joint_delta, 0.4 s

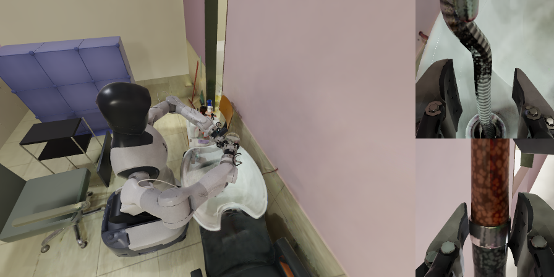R joints -137 55 125 -97 -156 30 27, 516 -11 544, 37 93 3, -93 36 7, 35. L joints 19 -39 -9 -102 28 -10 -9, 528 36 390, 53 -80 -29, -85 -46 -26, 44. Camera 259 -670 1249, 12 69 -72, 98 -18 -1

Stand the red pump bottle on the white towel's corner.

R500500500500500500500465 L506658475389448471538500
